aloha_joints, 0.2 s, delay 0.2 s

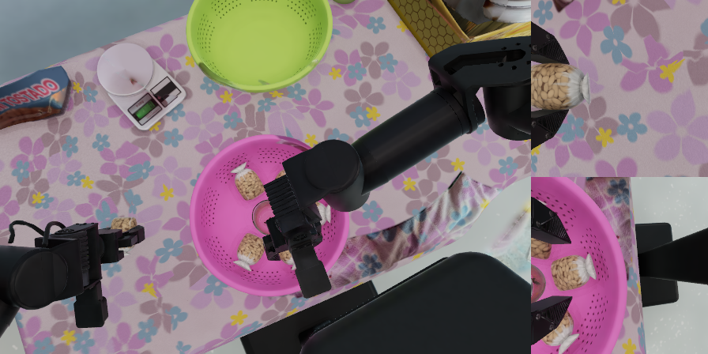R joints 111 -153 -72 -117 18 8 74, 171 3 114, -25 1 -97, 7 100 -1, 65. L joints 108 106 80 -110 -78 -45 -27, 344 328 92, 21 -8 -97, 33 94 -1, 53. Camera 196 57 951, 17 -7 -98, -38 -92 0
[1.880, 1.843, 1.405, -1.914, -1.370, -0.791, -0.470, 0.51, 1.933, -2.678, -1.249, -2.045, 0.310, 0.138, 1.286, 0.63]

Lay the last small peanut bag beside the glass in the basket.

[1.798, 1.807, 1.427, -1.979, -1.529, -0.930, -0.303, 0.39, 1.952, -2.580, -1.303, -2.191, 0.282, 0.349, 1.297, 0.63]
